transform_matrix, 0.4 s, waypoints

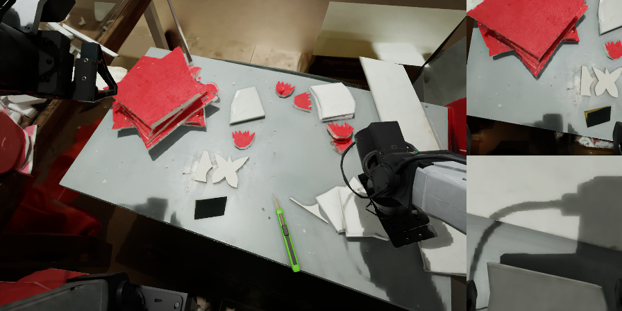R 254 -263 42, 18 -46 -87, -93 -37 1, 97. L 273 274 317, 46 0 -89, 1 -100 0, 98. Camera 54 0 566, 47 13 -87, 15 -99 -7
right matrix: 0.323 -0.929 0.178 0.254 -0.807 -0.369 -0.461 -0.263 0.494 0.006 -0.870 0.042; gripper: 0.097
left matrix: 0.888 0.014 0.460 0.273 0.014 -1.000 0.004 0.274 0.460 0.003 -0.888 0.317; gripper: 0.098

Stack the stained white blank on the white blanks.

right matrix: 0.327 -0.928 0.179 0.252 -0.806 -0.372 -0.461 -0.264 0.494 0.006 -0.869 0.039; gripper: 0.098
left matrix: 0.888 0.014 0.460 0.273 0.014 -1.000 0.003 0.274 0.460 0.003 -0.888 0.317
